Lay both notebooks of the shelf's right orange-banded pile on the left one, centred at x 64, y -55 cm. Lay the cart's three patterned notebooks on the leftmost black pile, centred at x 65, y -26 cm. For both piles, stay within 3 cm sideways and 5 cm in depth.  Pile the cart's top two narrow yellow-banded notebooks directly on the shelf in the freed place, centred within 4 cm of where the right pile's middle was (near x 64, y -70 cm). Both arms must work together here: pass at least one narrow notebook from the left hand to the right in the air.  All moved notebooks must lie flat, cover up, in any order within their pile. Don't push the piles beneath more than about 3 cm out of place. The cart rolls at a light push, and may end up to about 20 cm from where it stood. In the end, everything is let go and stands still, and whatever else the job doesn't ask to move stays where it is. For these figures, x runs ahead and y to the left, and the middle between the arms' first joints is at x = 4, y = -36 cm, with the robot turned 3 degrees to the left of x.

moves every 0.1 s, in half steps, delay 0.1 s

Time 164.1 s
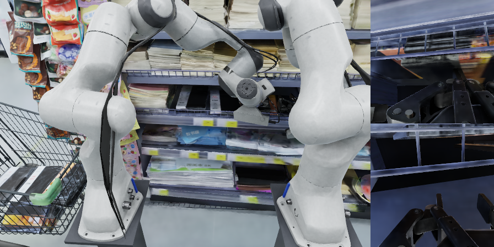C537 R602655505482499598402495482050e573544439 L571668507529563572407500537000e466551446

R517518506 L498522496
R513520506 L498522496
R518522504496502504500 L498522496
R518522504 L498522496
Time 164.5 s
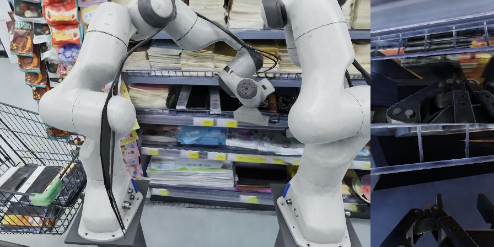C537 R603655505483497599402494483050e576543439 L571668507529563572407500537000e466551446

R514522504 L498522496
R506520503 L498522496
R500518502 L498522496
R496512502 L498522496
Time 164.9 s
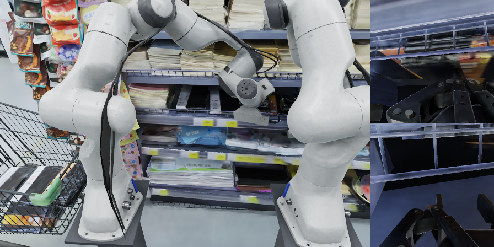C537 R605656505485498599401494485050e577544439 L571668507529563572407500537000e466551446

R496506500 L498522496
L498522496
L498522496
R496498500 L498522496
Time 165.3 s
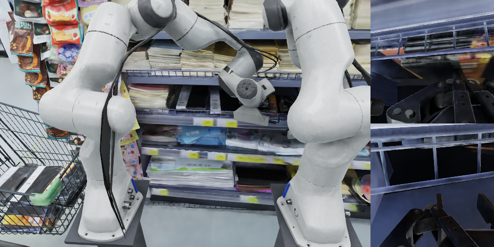C537 R605658506485499599401493485050e577545440 L571668507529563572407500537000e466551446

R496498500 L498522496
R498496500 L498522496
L498522496
L498522496
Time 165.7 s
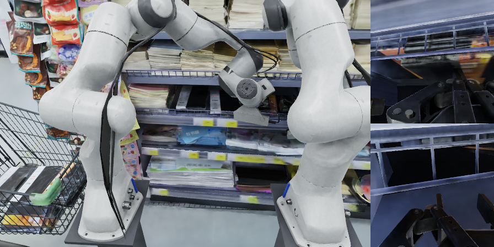C537 R605658506484499599402493484050e577544440 L571668507529563572407500537000e466551446

L498522496
L498522496
L498522496
R512504497486502502500 L498520496
R523510497471504505500 L498518496
R530512498459506507505 L498516496
R532504498457508509505 L498514496
R528502499456510511507 L498514496
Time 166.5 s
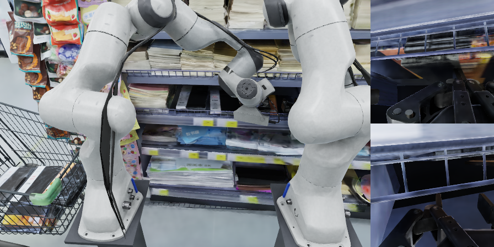C537 R608662505485515598402489487053e576540436 L571668507529563572407500537000e466551446

R522504499458514513500 L498514496
R516512504460518513505 L498514496
R507520507460522513500 L498514496
R503526512460524513505 L498514496
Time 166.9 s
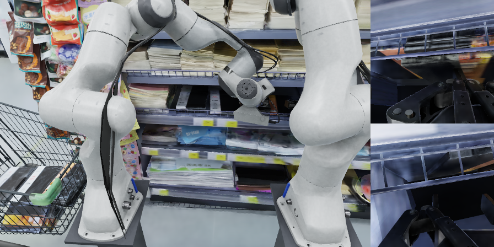C537 R613665505491536593402482498060e577531428 L571668507529563572407500537000e466551446

R504528515462526514500 L498514496
R506528517467526510505 L498514496
R504528517471524509500 L498514496
R500524514479518508500 L498514496
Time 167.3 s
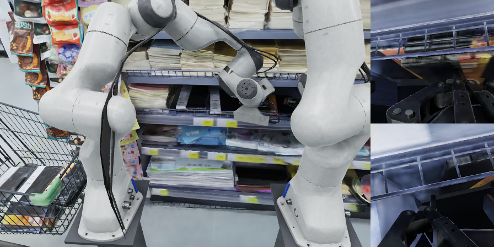C537 R615669506498554584403478512065e576528424 L571668507529563572407500537000e466551446

R496524514485512504500 L498514496
R497526512488506503500 L498514496
R495528509490504503500 L498514496
R495532509492502503500 L498514496
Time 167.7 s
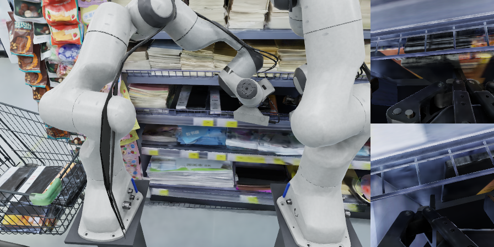C537 R615670507502561579405478519066e574528424 L571668507529563572407500537000e466551446

R493536507492500501500e477528527 L498514496
R493536505494500501500e477528527 L498514496
R493536505494500501500 L498514496
R493530505 L498514496
